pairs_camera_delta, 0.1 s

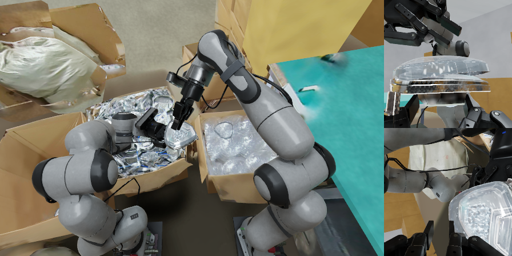R -58 -7 757, -42 90 12, 33 2 94, 26. L -52 42 851, 78 22 -58, -53 72 -45, 67. Camera 1551, -3 -54 -84

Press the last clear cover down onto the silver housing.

R: position x=+0 y=+4 z=+7 rotation rx=-0.1 ry=-0.3 rz=+0.1 grip=+1 | L: position x=+0 y=+0 z=+0 rotation rx=+0.0 ry=+0.0 rz=+0.1 grip=-40
